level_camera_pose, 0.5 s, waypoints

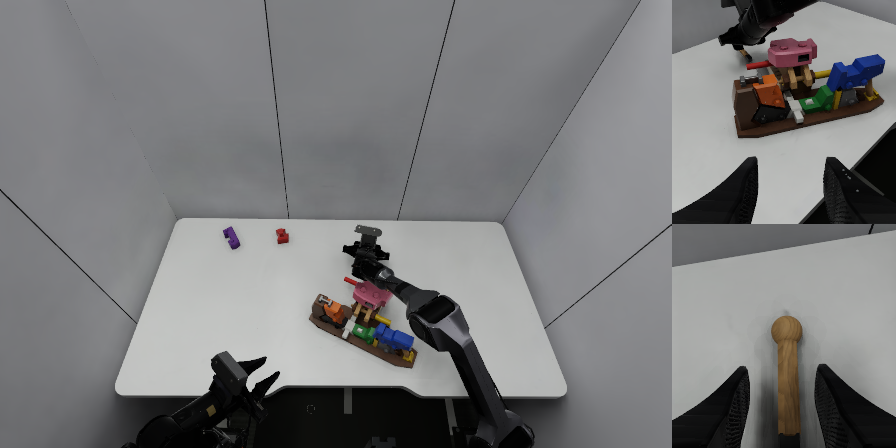R 124 927 666, 14 65 75, 98 1 -19, 34. L -125 755 224, 62 44 65, 72 -1 -69, 34. Camera 970, 2 77 63, 100 -2 0
R531732417514565575598501481034 L469689306562544565572499431034

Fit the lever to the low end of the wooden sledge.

R533738422513566574598501482035 L469689306562544565572499431035
